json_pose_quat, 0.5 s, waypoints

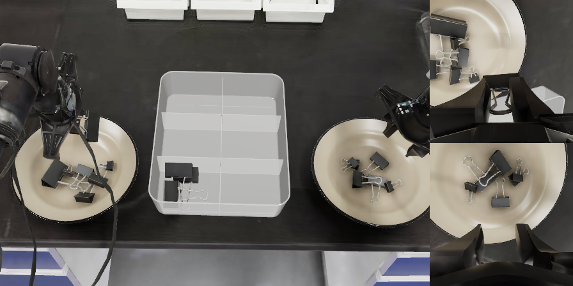R 483 -300 117, 25 0 -97, 73 65 19, 35. L 483 257 155, 32 -3 -95, 94 -8 32, 18. Camera 3 18 853, 53 1 -84, 2 -100 1
{"right": {"position": [0.483, -0.300, 0.117], "rotation": [0.114, 0.413, 0.902, 0.053], "gripper": 0.035}, "left": {"position": [0.483, 0.257, 0.155], "rotation": [0.121, 0.727, 0.667, 0.111], "gripper": 0.018}}

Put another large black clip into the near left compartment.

{"right": {"position": [0.482, -0.312, 0.105], "rotation": [0.111, 0.412, 0.904, 0.026], "gripper": 0.034}, "left": {"gripper": 0.000}}
